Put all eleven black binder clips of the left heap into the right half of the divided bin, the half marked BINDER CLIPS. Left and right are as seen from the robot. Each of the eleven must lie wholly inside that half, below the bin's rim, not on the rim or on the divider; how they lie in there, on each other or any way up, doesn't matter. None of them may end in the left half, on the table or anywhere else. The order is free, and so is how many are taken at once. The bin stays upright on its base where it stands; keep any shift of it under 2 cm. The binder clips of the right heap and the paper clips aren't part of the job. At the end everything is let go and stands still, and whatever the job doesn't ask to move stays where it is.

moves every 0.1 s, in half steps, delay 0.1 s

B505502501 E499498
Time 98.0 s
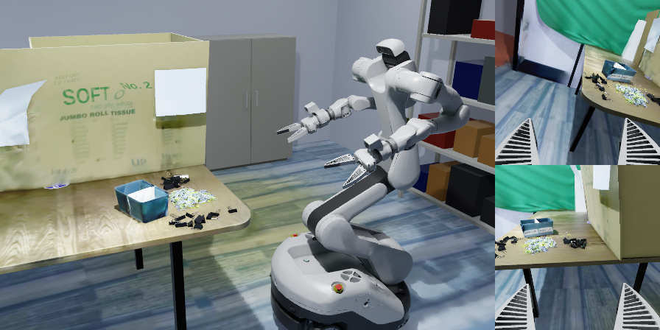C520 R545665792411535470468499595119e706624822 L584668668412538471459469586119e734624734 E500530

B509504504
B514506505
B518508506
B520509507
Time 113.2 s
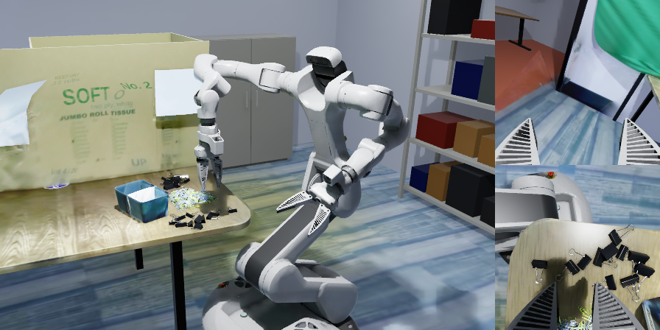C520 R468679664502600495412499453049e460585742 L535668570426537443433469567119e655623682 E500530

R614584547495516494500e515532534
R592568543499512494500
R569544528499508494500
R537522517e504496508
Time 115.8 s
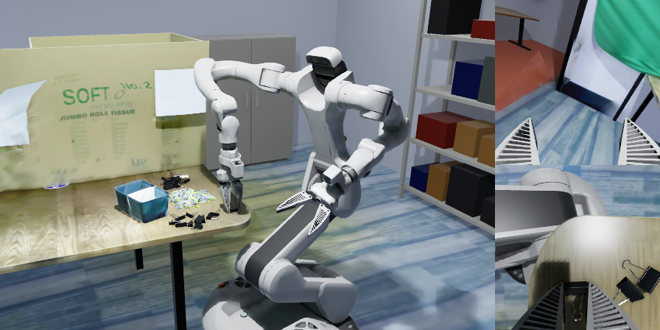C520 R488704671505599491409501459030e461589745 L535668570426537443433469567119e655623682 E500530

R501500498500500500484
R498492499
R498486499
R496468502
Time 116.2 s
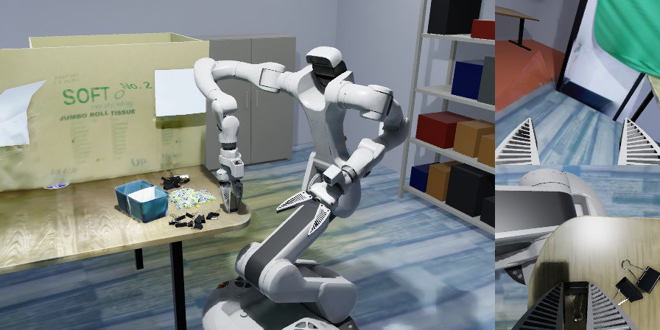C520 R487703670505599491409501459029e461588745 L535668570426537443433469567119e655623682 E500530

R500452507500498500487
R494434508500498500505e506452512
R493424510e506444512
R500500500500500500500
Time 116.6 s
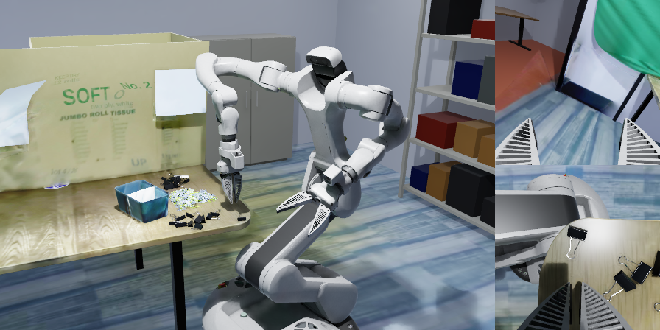C520 R488694672506599491409502459012e462583747 L535668570426537443433469567119e655623682 E500530

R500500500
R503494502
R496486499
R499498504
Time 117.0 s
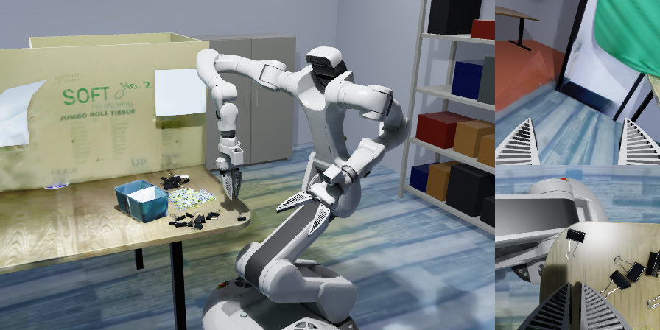C520 R488692672506599491409502459012e462580747 L535668570426537444433469567119e655623682 E500530

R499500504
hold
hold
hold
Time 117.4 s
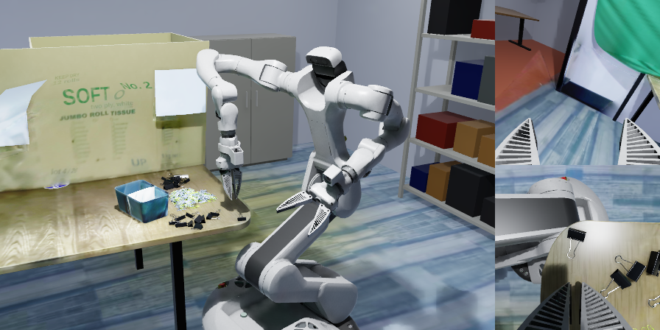C520 R488692672507599492409503459012e462580747 L535668570426537444433469567119e655623682 E500530

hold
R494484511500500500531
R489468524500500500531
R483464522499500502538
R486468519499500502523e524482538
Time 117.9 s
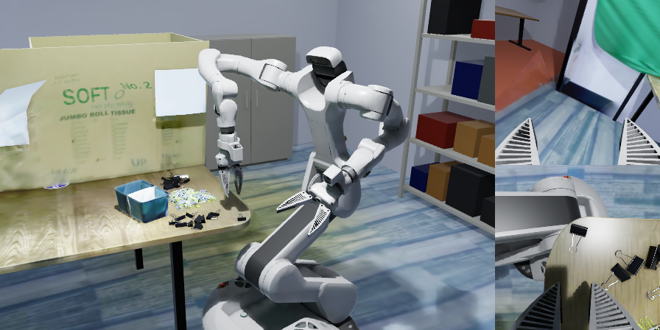C520 R487688675507599492409503458044e464580751 L535668570426537443433469567119e655623682 E500530

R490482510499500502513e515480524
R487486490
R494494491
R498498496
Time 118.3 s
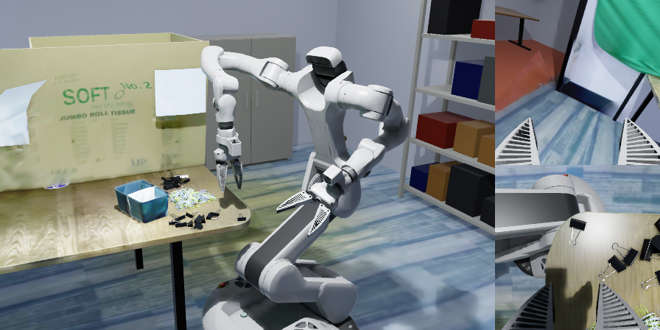C520 R486685678506599492409503459061e466578755 L535668570426537444433469567119e655623682 E500530

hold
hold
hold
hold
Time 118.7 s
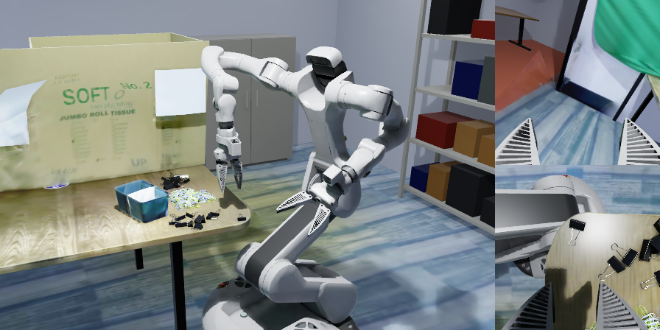C520 R486685677506599492409502458061e466577754 L535668570426537444433469567119e655623682 E500530

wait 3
R506506485500504500500
R514510471500508500500
R530520443500520500494
R541528418502530501494e457456373
R541532414502530501492e464464367
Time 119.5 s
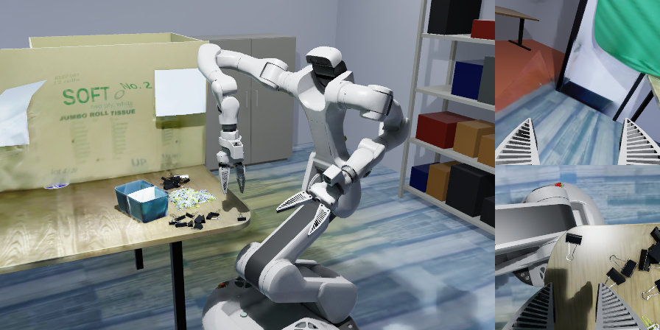C520 R490686669505599490405502468057e462574744 L535668570426537444433469567119e655623682 E500530

R534530423502526504500
R526520452502516501500
R518514469502508501500
R510508487
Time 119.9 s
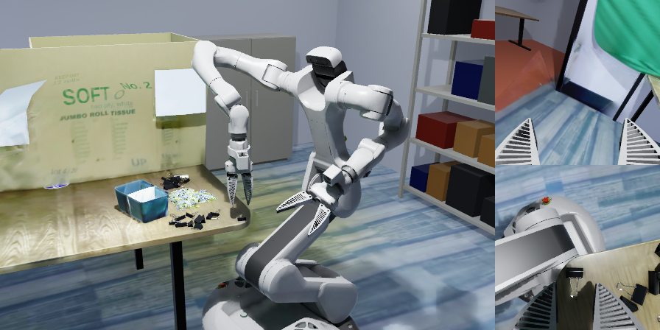C520 R495691655502599489402500483051e457569725 L535668570426537444433469567119e655623682 E500530

R505504496
hold
hold
hold
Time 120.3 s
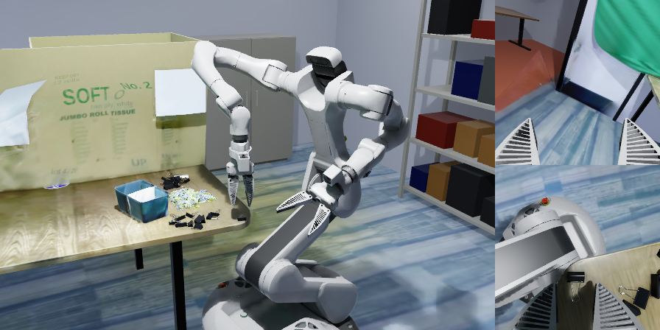C520 R496691654502599490401500484051e457569722 L535668570426537444433469567119e655623682 E500530

hold
R501514498
R501528498
R500540497
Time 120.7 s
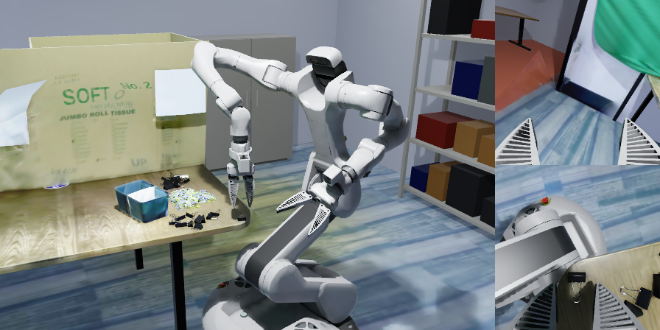C520 R497693654502599490401500484051e457570721 L535668570426537444433469567119e655623682 E500530

R500548497
R500542497
R500536497
R497524498
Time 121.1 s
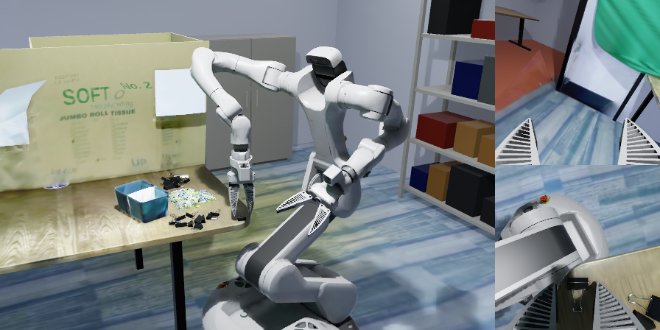C520 R497701653502599490401500484051e456575719 L535668570426537444433469567119e655623682 E500530

R498516499
R496508499500498500462
R496504499500498500462e499510504
R497502500500498500480e498510506
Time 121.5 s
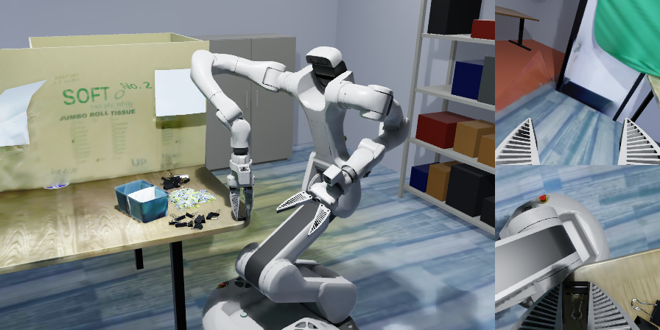C520 R497703653502599490401501484031e456577719 L535668570426537444433469567119e655623682 E500530

R498502503500498500485
R496502502499498502485
R496502502500498503485
R498494503
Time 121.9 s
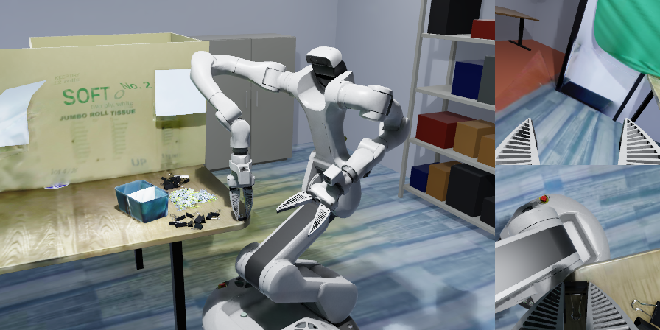C520 R497703653502599490401501484029e456578719 L535668570426537444433469567119e655623682 E500530

R498488503
R498468506
R500450507
R497432508
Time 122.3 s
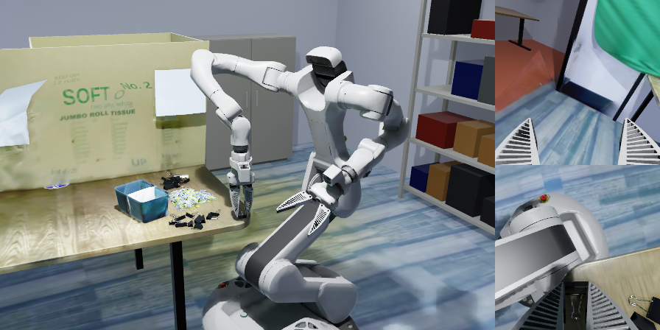C520 R497700654502600490401500483029e456576720 L535668570426537444433469567119e655623682 E500530

R495422506
R496436505
R498456503e505482521
R500478503e502496514
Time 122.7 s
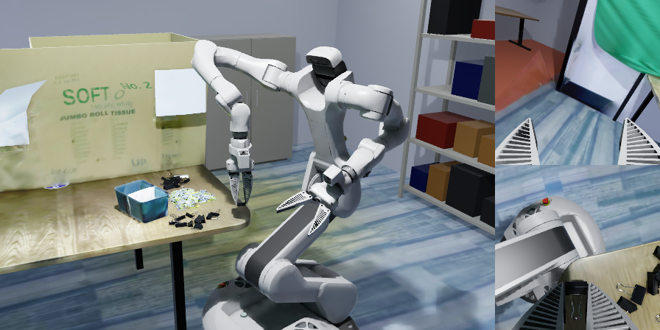C520 R496687654502599490401500483029e457568723 L535668570426537444433469567119e655623682 E500530

R499492504
R501498506
R502498504
R502498504
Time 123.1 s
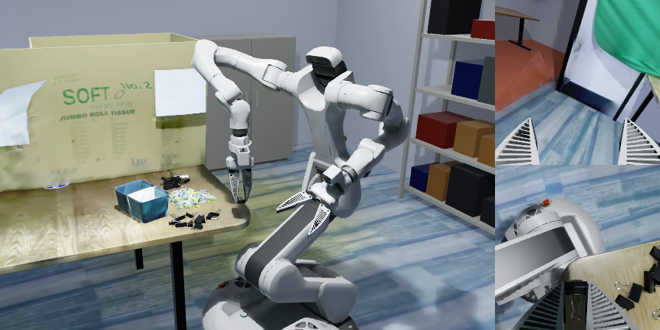C520 R496686655502599490401500483029e458568724 L535668570426537444433469567119e655623682 E500530

R502498504
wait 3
R485496504
R467492508500498500490
R420482513498492503490
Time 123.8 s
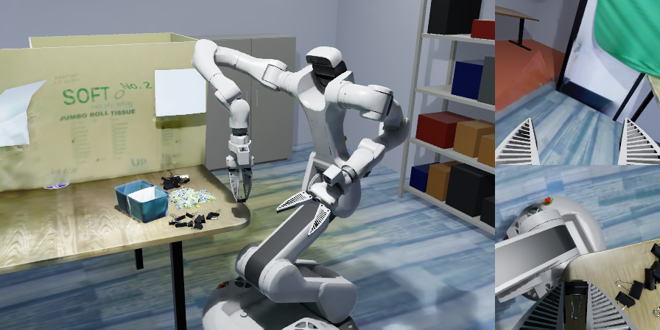C520 R495685656502600491402501483029e458569727 L535668570426537444433469567119e655623682 E500530

R389472519495488506490
R364464529495486506490
R358464534495482506490
R350466541496480509490
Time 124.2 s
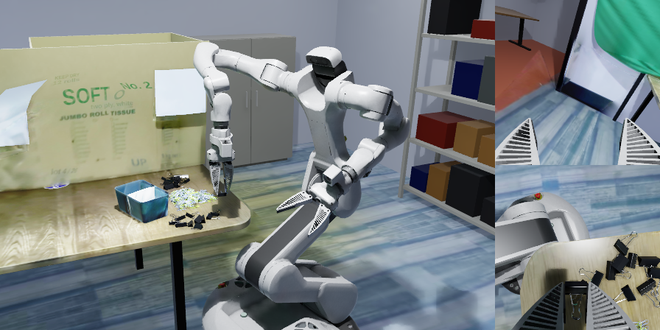C520 R475679659500599488404496472029e460573740 L535668570426537444433469567119e655623682 E500530

R342462545496476509490e546502596
R323458548495470514490e553498599
R299450543493464517490e557504592
R288458552494460518490e550514577
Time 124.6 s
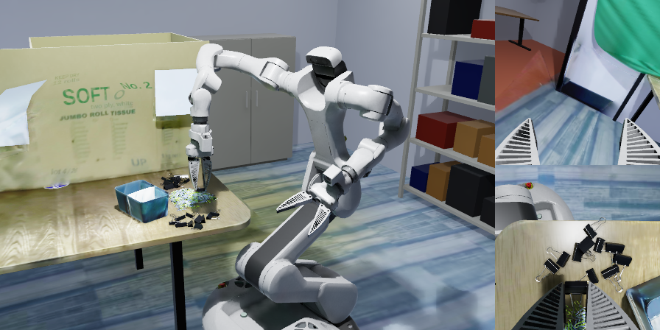C520 R453677664498599485408492462029e465575752 L535668570426537444433469567119e655623682 E500530

R285470565496458519490e538518556
R296482568497462518490e520514530
R317488556495468514490
R343500543496476509490
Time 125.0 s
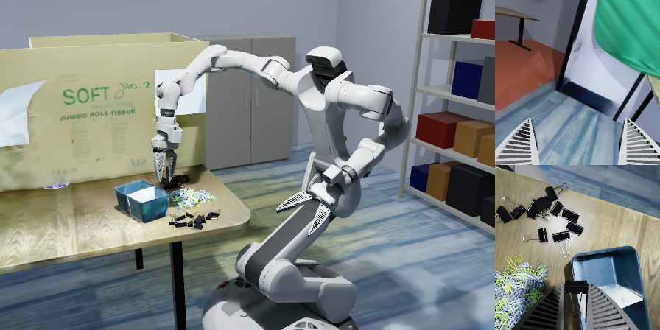C520 R416672673492597479421481442029e470577760 L535668570426537444433469567119e655623682 E500530

R361512539500480507490
R396544530502486504490
R425570517502492501490
R459602502
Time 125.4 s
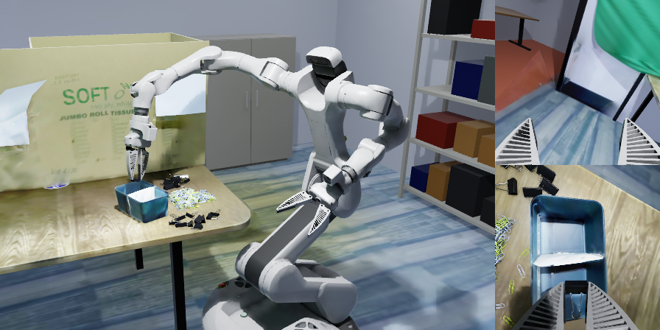C520 R390674678489596475429475434029e465579753 L535668570426537444433469567119e655623682 E500530

R478620493
R494612488
R500596487
R503566490
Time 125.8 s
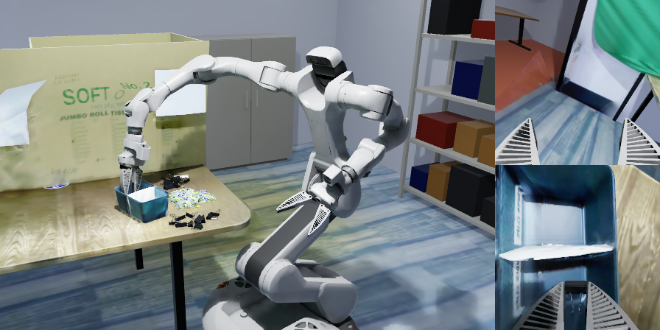C520 R385693676489596475429475434029e461585744 L535668570426537444433469567119e655623682 E500530

R505544496
R502520497501498498514
R503510500500498500510e500514500
R503504500500498500508e502512504
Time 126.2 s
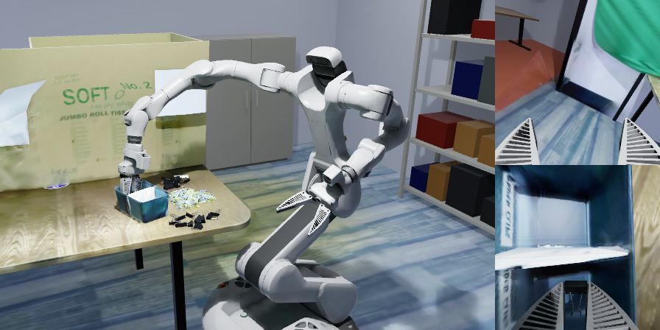C520 R384700674490596475430476433034e460589741 L535668570426537444433469567119e655623682 E500530

R506510512
R503510510
R501508508
R500506507
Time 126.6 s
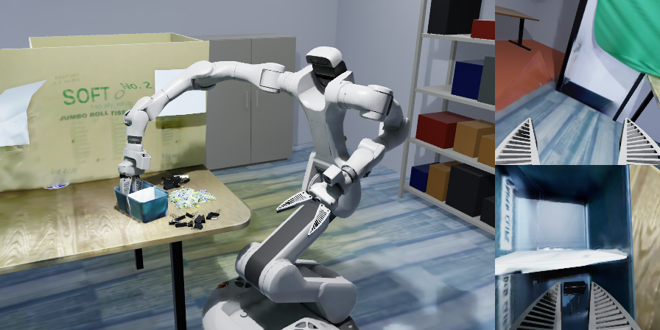C520 R385700674490596475430476433037e460590741 L535668570426537444433469567119e655623682 E500530

R499502504
hold
hold
hold
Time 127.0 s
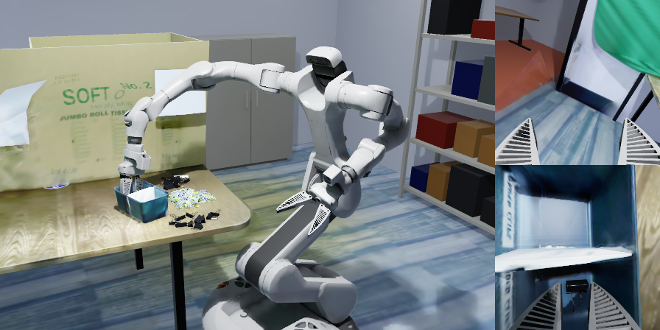C520 R385701675490597476430476433037e460590742 L535668570426537444433469567119e655623682 E500530

hold
R502484504
R504468508
R509426512
R513394517
R517382510
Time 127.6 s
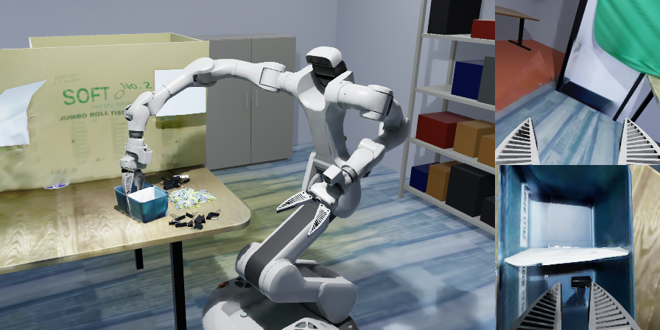C520 R388693678492597477430478432037e461586746 L535668570426537444433469567119e655623682 E500530

R522390504498504503500
R557420487497528498500
R589446471498550493500e530490547
R617470460497570488505
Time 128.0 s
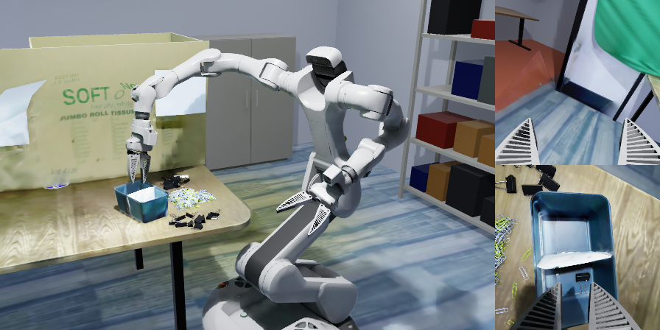C520 R395676678489597478423478440037e466580754 L535668570426537444433469567119e655623682 E500530

R627484457498584486505
R629494464500594483506
R636502474504600481500
R649520491509602477506e461502429
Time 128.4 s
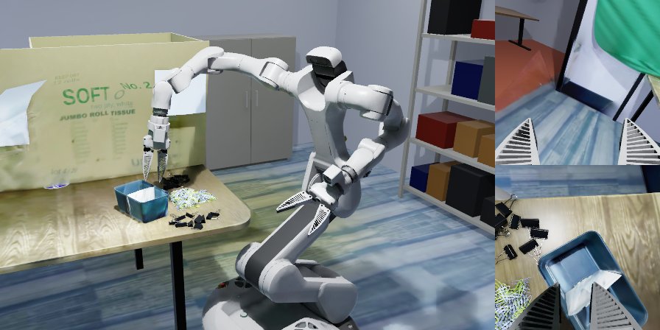C520 R412670667486596477403482484043e466578755 L535668570426537444433469567119e655623682 E500530

R664530500515604474505e467484433
R676554501515612469506e476480445
R686570501517624467500e480480453
R674588510519624467500e482490457
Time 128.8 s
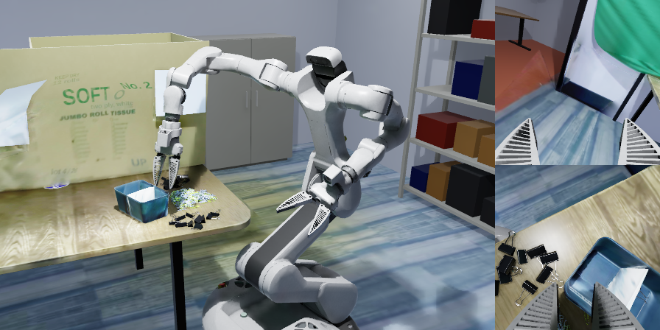C520 R424675660486596477402491519049e463578749 L535668570426537444433469567119e655623682 E500530

R657604524522624467500e484500461
R630600546527610470500e486500465
R602592563529592474500e488498469
R570566564529564481500e492496477
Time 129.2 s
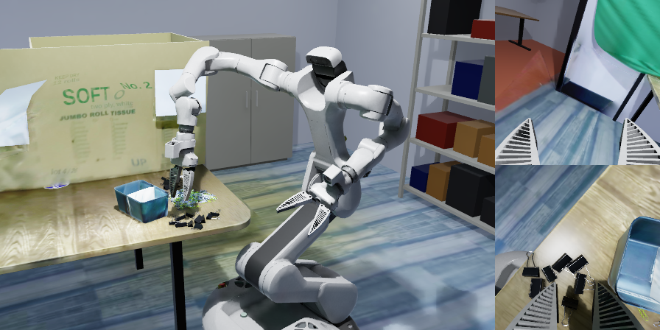C520 R440685655490598481416502555049e461577745 L535668570426537444433469567119e655623682 E500530

R533532542519530491500
R510508513504508498500
R505502504
R505502504
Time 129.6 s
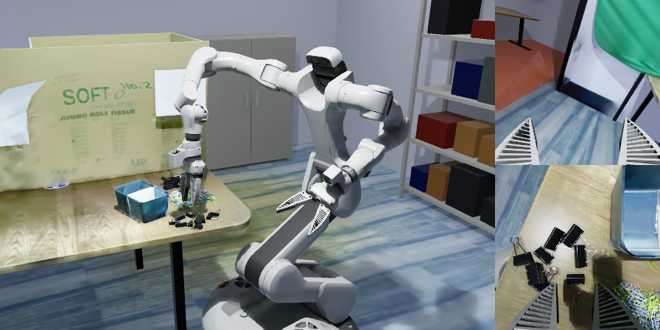C520 R446691661493599492430501571049e461577743 L535668570426537444433469567119e655623682 E500530

hold
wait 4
R501512498
R500526497500498500500
R498542499
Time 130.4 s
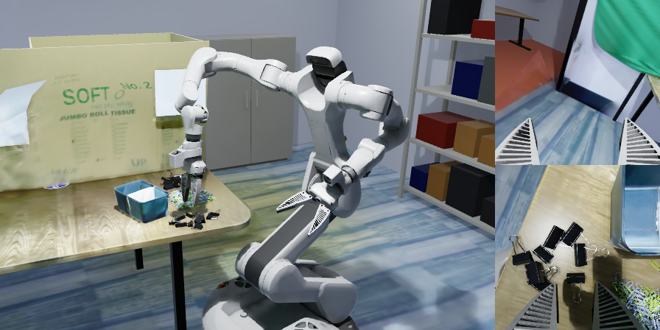C520 R447693662493599492430501571049e460578743 L535668570426537444433469567119e655623682 E500530

R494548498e493506480
R496544499e493502480
R492532494
R494522495
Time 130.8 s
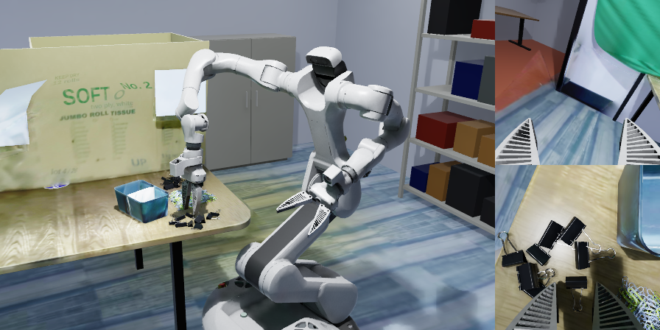C520 R447701661493599492430501571049e460579741 L535668570426537444433469567119e655623682 E500530

R496516499
R496508499502498501464
R496504499502498501464
R496502499500498500480
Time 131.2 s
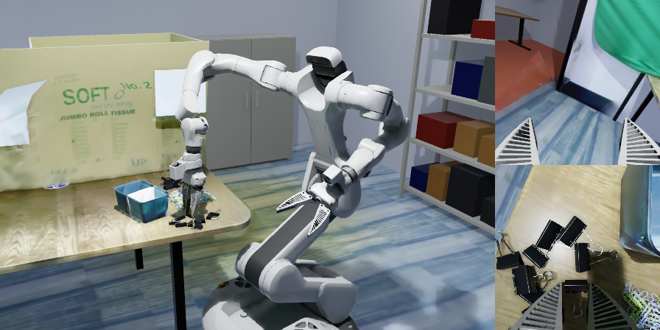C520 R446703661493599493429500571031e459580739 L535668570426537444433469567119e655623682 E500530

R497502500500498500485
R497502500500498500485
R497502500500498500485
R499494502
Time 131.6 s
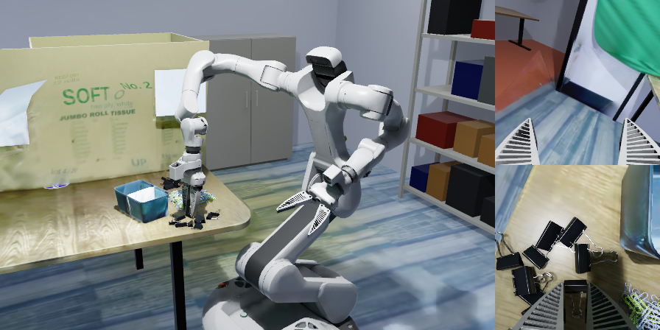C520 R446703661493599493429501570029e459579739 L535668570426537444433469567119e655623682 E500530

R500486503
R500466503
R503450502
R505434504
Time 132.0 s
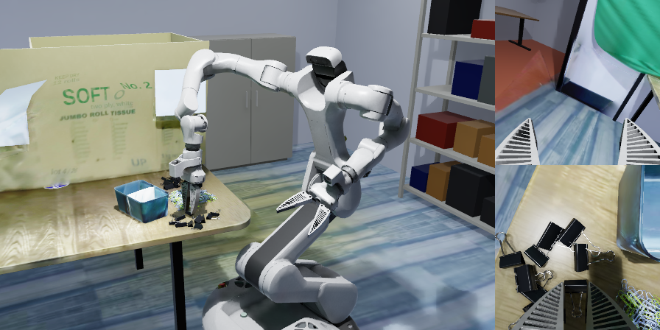C520 R446699661493599493429500570029e460578740 L535668570426537444433469567119e655623682 E500530

R506422505
R505436504e509456512
R503454500e508458506
R500470493
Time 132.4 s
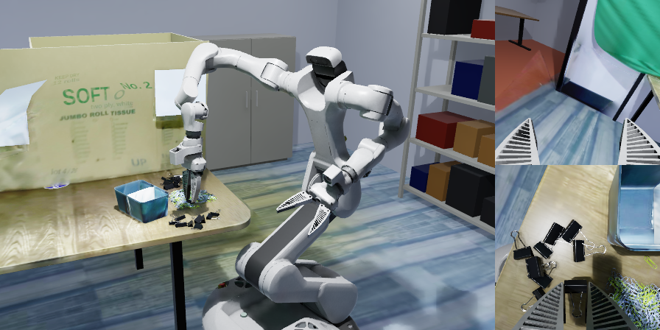C520 R447688663493600493429500570029e461572743 L535668570426537444433469567119e655623682 E500530

R502486494
R506496499
R506498499
R506498499
R504498498
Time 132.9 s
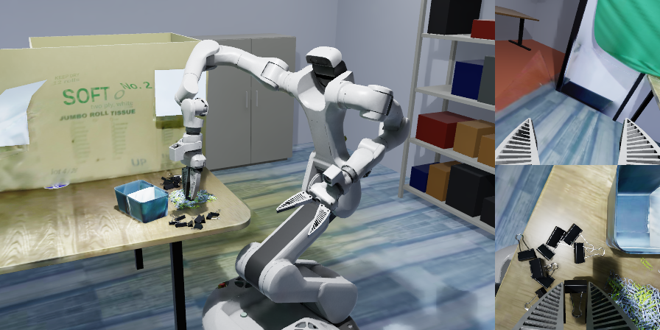C520 R447686663493599493429500570029e461570743 L535668570426537444433469567119e655623682 E500530

hold
hold
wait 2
R497486500
R496470502
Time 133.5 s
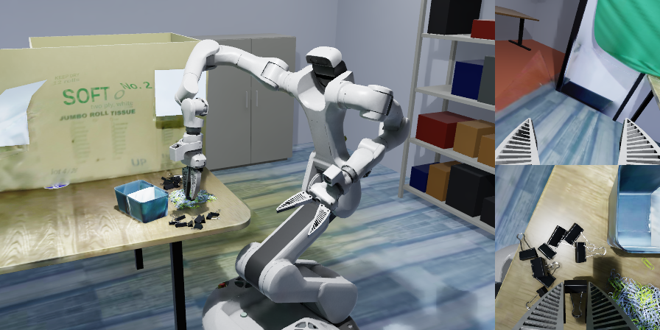C520 R447685662494600493428501570029e462569743 L535668570426537444433469567119e655623682 E500530

R474444508499488502490
R452426514500474503490
R422442522499452504490e498494493
R403468530500436503490
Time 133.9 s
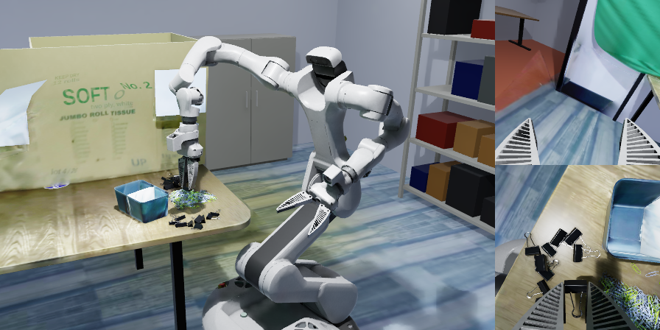C520 R442674663495599491419501559029e462567744 L535668570426537444433469567119e655623682 E500530

R404494546503426500490
R403510557507416498490
R387510566507402498490
R369498570507384500490e508486516
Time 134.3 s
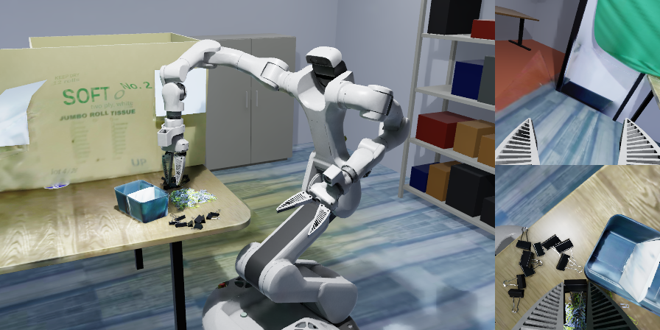C520 R430673665497599486404501529029e461570743 L535668570426537444433469567119e655623682 E500530

R356488580509364502490e506490509
R357484603516346502490e498502493
R360496635528338503490
R369512667536342505490
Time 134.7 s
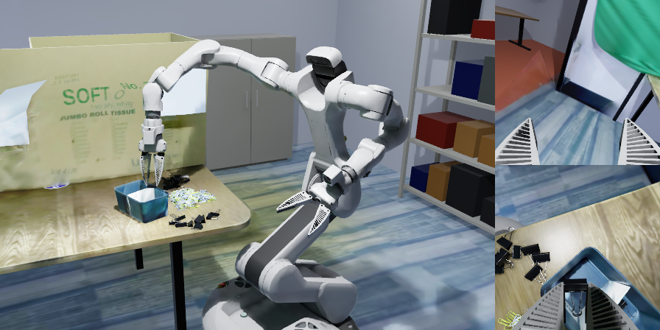C520 R409671659498597474401495490029e461571743 L535668570426537444433469567119e655623682 E500530

R394552677540370503490e469570425
R412584676540394503490e470592416
R445622651536424502490e475600429
R475646611527452500490e484600444
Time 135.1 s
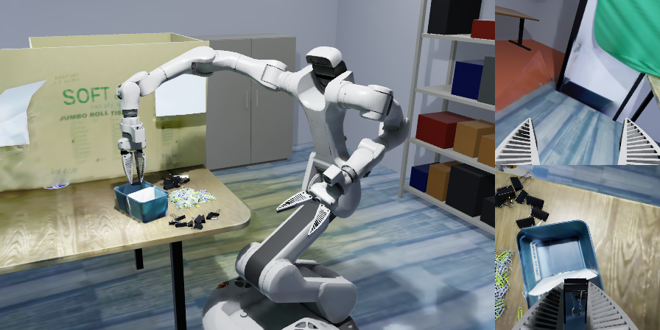C520 R392675672505598483419494441029e458577735 L535668570426537444433469567119e655623682 E500530

R504632555515480496490e493576465
R509594512504496498490
R507558498
R506538499
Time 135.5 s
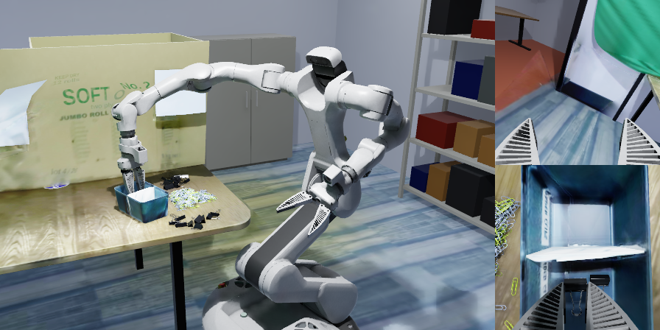C520 R391696682507599493429500430029e457590728 L535668570426537444433469567119e655623682 E500530

R503518500500498500514
R501508498500498500510
R501504498500500500509
R501504498
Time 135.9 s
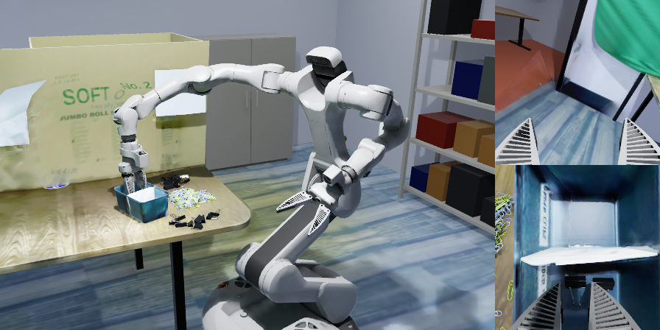C520 R391699682507599493429500430037e457592728 L535668570426537444433469567119e655623682 E500530

R501504498
hold
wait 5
R499484502
R499468502
